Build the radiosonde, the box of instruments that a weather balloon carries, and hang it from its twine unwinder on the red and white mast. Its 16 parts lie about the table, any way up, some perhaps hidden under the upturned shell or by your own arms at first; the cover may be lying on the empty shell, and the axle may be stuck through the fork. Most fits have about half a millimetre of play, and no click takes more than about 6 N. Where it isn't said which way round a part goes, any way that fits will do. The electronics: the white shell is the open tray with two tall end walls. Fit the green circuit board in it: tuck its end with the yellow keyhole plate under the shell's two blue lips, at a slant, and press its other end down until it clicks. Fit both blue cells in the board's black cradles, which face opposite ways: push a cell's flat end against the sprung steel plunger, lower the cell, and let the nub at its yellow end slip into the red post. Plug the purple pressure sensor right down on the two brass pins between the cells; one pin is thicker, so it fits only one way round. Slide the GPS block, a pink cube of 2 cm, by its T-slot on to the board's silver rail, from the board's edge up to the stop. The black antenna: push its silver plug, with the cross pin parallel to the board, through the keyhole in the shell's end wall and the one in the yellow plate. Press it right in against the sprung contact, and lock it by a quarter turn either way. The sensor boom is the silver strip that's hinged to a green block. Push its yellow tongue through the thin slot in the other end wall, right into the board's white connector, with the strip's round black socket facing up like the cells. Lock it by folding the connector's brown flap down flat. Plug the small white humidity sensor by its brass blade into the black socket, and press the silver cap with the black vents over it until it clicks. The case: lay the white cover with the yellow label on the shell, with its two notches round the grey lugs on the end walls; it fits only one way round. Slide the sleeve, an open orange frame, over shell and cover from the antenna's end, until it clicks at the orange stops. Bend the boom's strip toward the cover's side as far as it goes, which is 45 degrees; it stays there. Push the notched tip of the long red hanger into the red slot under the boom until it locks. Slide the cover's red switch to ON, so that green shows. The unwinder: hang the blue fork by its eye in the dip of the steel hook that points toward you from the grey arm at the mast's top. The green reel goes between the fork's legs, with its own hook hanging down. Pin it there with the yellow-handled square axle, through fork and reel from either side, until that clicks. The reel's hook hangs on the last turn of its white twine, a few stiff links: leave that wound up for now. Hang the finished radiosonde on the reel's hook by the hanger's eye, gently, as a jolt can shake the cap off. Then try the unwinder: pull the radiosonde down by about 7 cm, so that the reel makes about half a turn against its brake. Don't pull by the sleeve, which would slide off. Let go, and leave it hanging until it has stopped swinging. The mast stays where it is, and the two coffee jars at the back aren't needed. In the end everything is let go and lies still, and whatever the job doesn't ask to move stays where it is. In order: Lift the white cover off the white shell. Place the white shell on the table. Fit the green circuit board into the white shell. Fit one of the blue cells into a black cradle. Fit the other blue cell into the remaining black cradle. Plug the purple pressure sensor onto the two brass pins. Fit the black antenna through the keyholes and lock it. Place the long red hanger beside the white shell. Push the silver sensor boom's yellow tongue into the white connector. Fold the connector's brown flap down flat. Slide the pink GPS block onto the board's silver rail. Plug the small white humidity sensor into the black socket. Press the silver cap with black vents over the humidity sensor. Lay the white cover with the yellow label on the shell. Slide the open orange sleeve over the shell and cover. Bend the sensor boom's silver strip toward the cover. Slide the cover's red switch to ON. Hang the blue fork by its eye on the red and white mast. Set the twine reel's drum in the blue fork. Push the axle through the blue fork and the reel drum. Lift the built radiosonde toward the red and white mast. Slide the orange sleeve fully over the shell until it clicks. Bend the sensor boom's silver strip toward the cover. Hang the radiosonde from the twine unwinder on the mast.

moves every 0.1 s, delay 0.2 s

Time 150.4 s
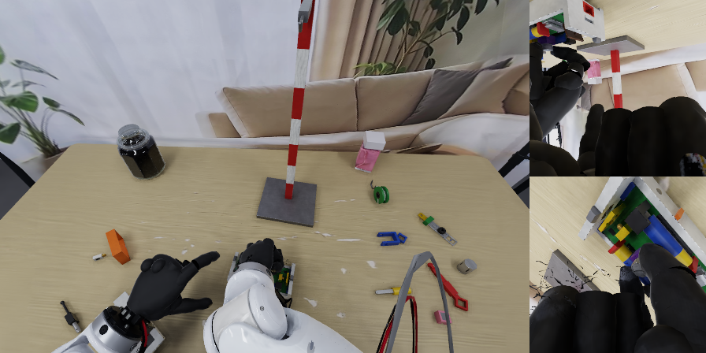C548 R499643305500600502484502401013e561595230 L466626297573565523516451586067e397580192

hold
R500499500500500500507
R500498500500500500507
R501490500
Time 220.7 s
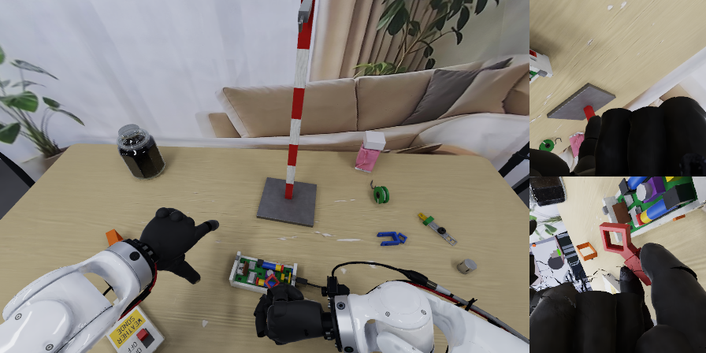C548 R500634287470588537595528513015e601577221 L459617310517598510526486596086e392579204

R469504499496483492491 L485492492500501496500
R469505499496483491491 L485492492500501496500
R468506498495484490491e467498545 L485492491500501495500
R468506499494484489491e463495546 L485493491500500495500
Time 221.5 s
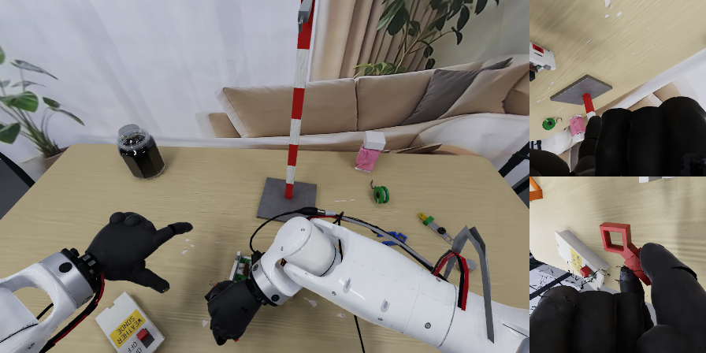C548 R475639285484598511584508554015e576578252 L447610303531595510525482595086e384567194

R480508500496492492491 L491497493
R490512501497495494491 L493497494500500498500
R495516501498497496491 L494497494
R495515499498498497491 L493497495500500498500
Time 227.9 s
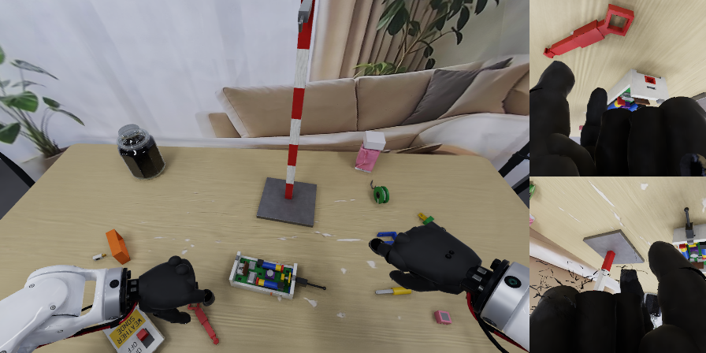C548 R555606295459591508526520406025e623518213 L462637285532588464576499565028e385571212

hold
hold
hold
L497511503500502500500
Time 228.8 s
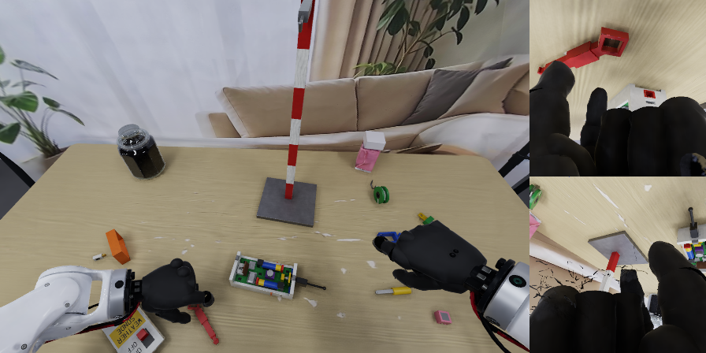C548 R556605295460591509524520405025e623516213 L461643286531588463577499563028e387574214

L497510501
L497508501
L498507501
L498508501
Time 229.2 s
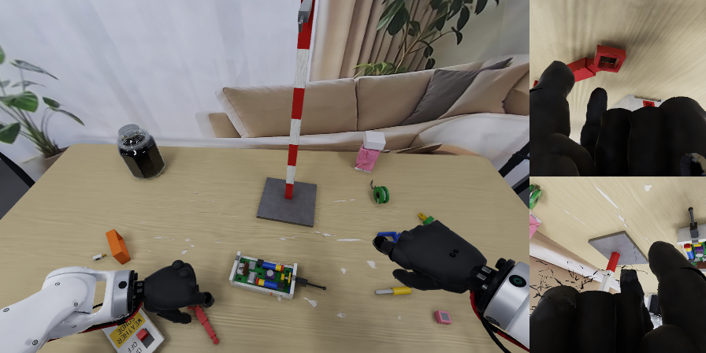C548 R556605295460591509524520405025e623516213 L460647287531587462578499563028e387574217

L499508501
L499505500e498497506
Le497496506
L498500501
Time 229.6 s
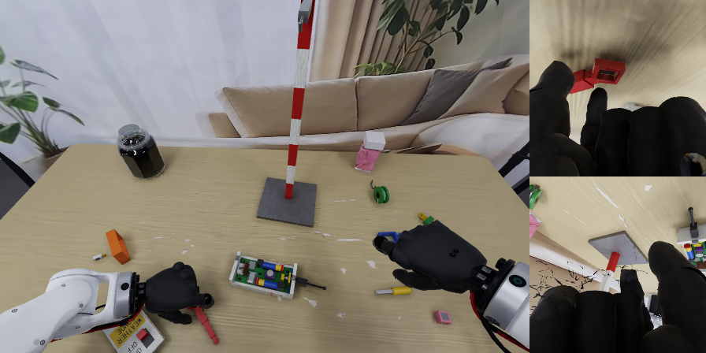C548 R556605295460591509524520405025e623516213 L460650287531587462578499563028e388575217

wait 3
L499501500
L500502500
L500503499
L501503499
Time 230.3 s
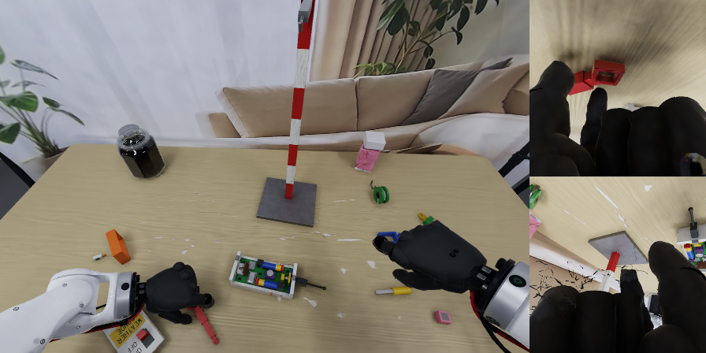C548 R556605295460591509524520405025e623516213 L459650287531587462578500563028e388574219

L502503499
L502503499
L502502499e499498504
L502501499e498497504
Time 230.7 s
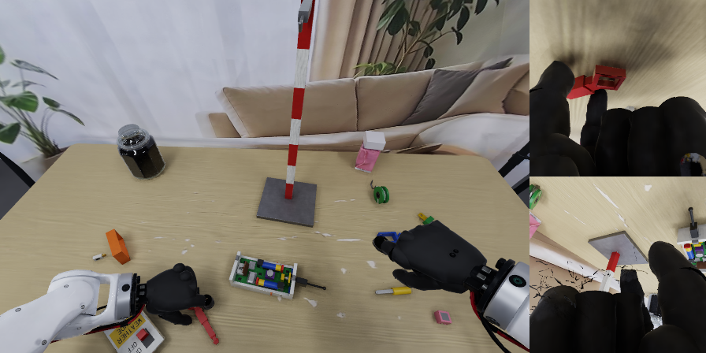C548 R556605295460591509524520405025e623516213 L459651287531587462578500563028e388574219

L500500500
hold
hold
hold
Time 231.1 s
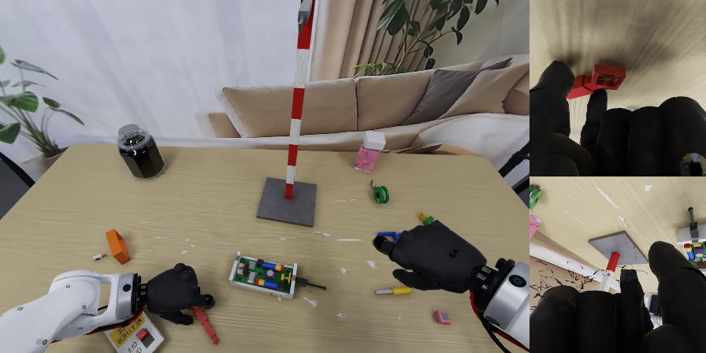C548 R556605295460591509524520405025e623516213 L460651287531587462578499563028e387573220

hold
L502500497500500500489
L504500495500499499489
L505500494
L503501495499500500485
L501501497499500500484
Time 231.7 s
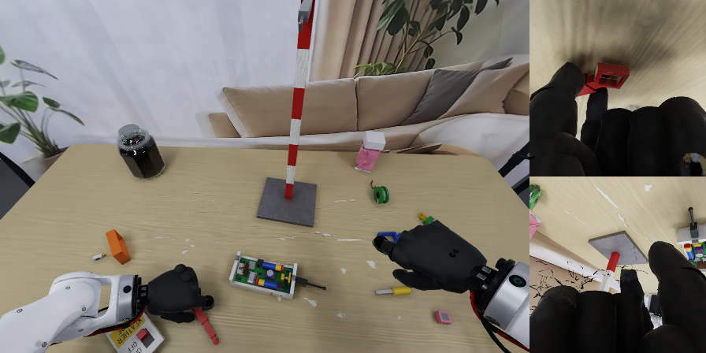C548 R556605295460591509524520405025e623516213 L461651286532587462577499563018e387573219

L501501499500500500492
L501501499500500500492
L500501499500500500492
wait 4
R488501509499502501540 L500491500
R476501518498504502540 L500482500
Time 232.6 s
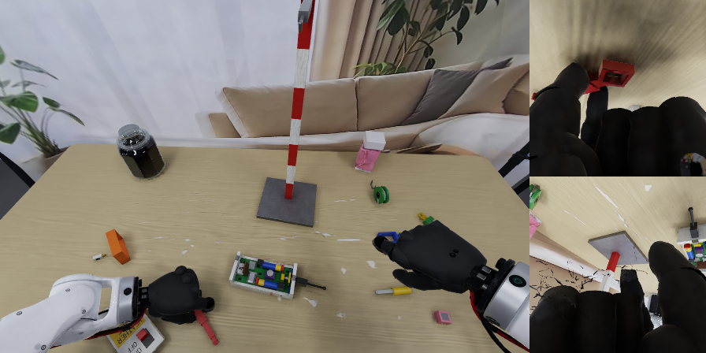C548 R556605295460591509524520405025e623518213 L461651285532587462577499563013e387573219

R471497523499504503540 L501475501
R471498522499505503524 L493478506500497499492
R468500520499505503512 L484482511500494499492
R468501519499505503500 L480486514501493500492
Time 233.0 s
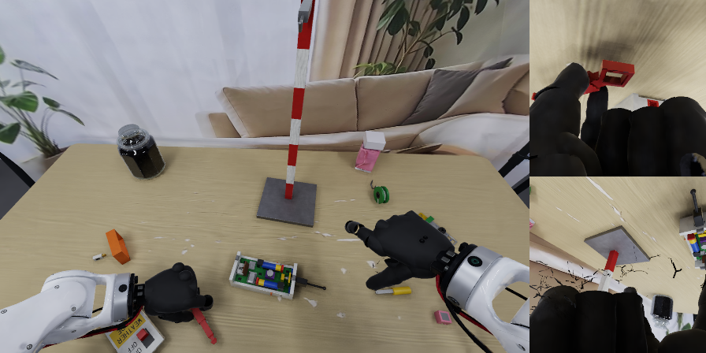C548 R547606301459591508518517403079e623534213 L461645285532587462577500564013e385570217

R468504517498506503500 L481492517501491500492
R466507514497506503500 L481498520501488500492
R466507512497505504500 L481501520500487500492
R466509510498505503500 L486501520500487500492
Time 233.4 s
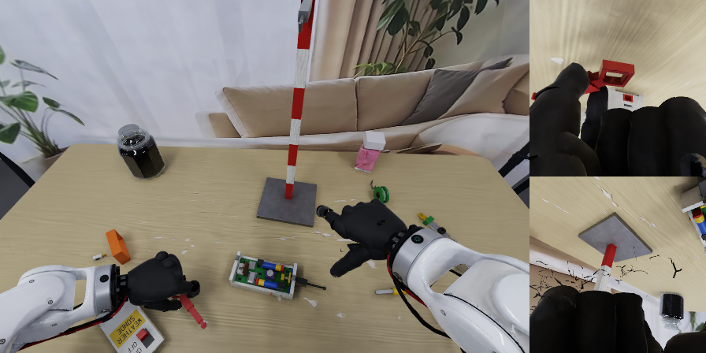C548 R536607307457590509511516402085e617555216 L454641290536587465570499571013e382567216

R466512508498506503500 L491501521500487500492
R465513505497505503500 L496501520500488500492
R466514503497505502500 L502501520501488500492
R466516502497505502500 L507501521501487499492
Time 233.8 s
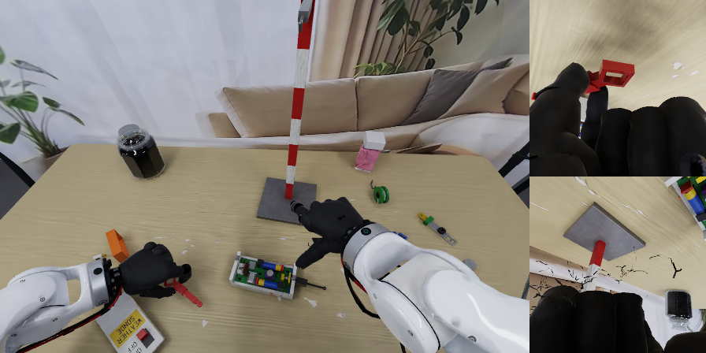C548 R521611312454588510501512401085e605572223 L448643299541587473554500584013e382568215

R467517500496504503500 L511500520500488499492
R468518498497505502500 L516499520500488499492
R469518496497505502500 L522498521501488499492
R470519493497504502500 L523498520501489498492
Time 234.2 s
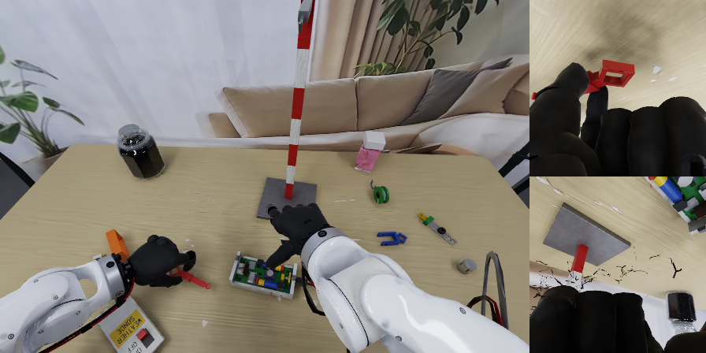C548 R508617313452587510493508401085e593582229 L450645307545587481538501592013e386572215

R482512497498503501500 L516497513501494499492
R486511495 L510501507501497499492
R488511496499502500500 L506504505
R486511494499502501500 L505506504501499500492
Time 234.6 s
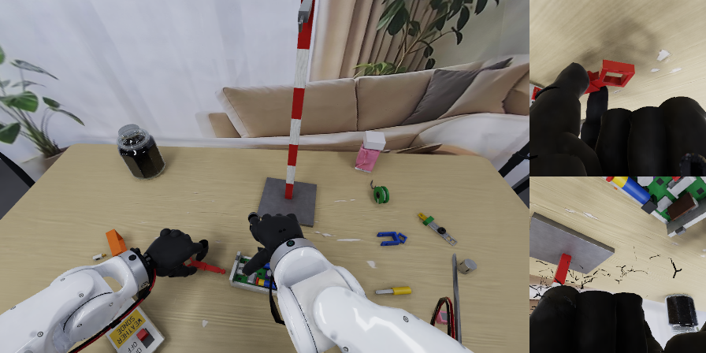C548 R498622311450586510488505401085e584587230 L457645312547587487526500597013e391578216

R489510495499502501500 L504504504501499500492
R492509496 L504503503
R493507496499501500500 L503502503500499499492
R494506496e489507491 L502501503
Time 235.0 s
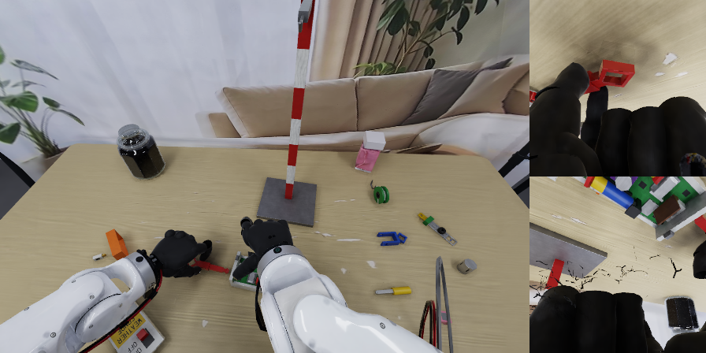C548 R493625310449585511485504401085e579590230 L458648313547587488525499597013e393580216

R494506497499501500500e488508490 L503501503
R495508497 L503501503501499500492
R496506497499501500500 L503501504
R498504498 L502499503
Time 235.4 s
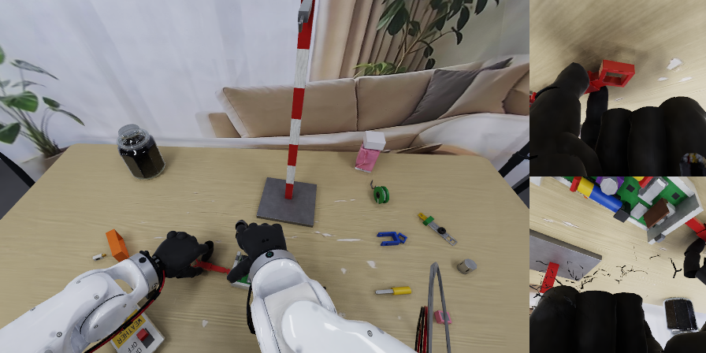C548 R491627309449585511484503401085e575592228 L459649314548587489524500597013e394581216

R499503498 L501498502
R501503499 L501497502
R501502499 L501497502
R501502499 L501497502
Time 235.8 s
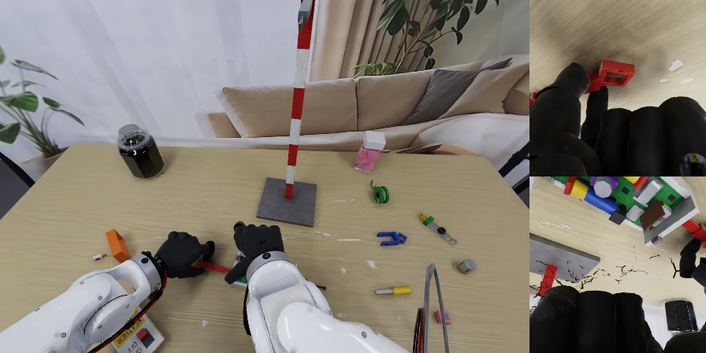C548 R490628309449585511483503401085e574592228 L460650314548587489523500597013e395581217

L501498502
hold
hold
hold
hold
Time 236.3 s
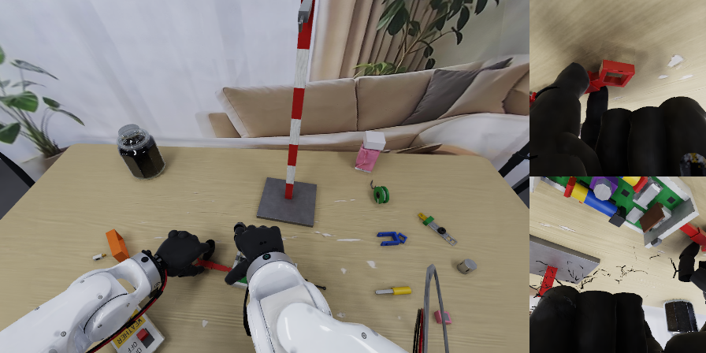C548 R490628308449585511483502401085e575592227 L460650314548587490523499597013e395581217

R514505497499501500500
R527510493
R535512492499502500500
R534511492
R534511492499502500500
R535511492
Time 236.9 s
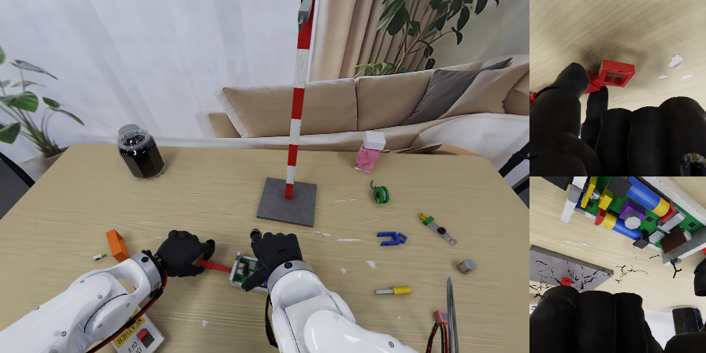C548 R500632306449586510482501402085e582590222 L460650314548587490523499597013e395581217

R535510492499502499500
R535511492e518490479
R531510493500502500500e516490481
R521506495
